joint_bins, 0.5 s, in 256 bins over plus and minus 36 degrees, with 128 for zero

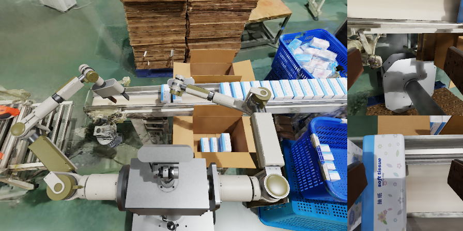R joints 2 90 -68 -117 -82 -111, 665 -59 107, 51 -4 -86, 0 -100 5, 84. L joints -13 41 -92 -109 81 -45, 541 309 146, 10 -33 -94, 1 -94 33, 83. Camera -143 -34 1091, 52 2 -86, 1 -100 -2

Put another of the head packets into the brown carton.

125 137 136 125 129 129 255 128 128 128 128 128 128 255
